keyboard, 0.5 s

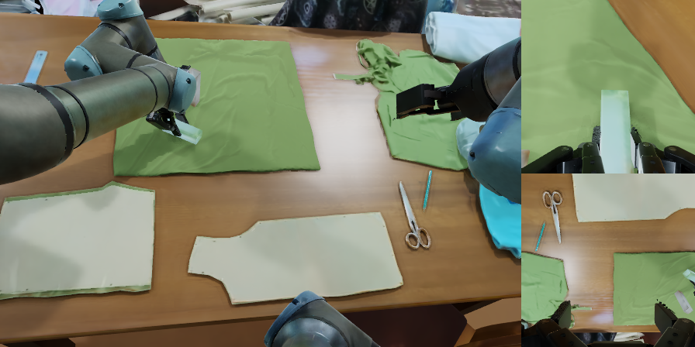R 321 439 412, -5 89 46, -99 0 -11, 88. L -76 806 626, 38 91 -16, -38 0 -92, 31. Camera 847, 13 84 53, 99 -15 0

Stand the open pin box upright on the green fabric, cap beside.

L> f5 x30
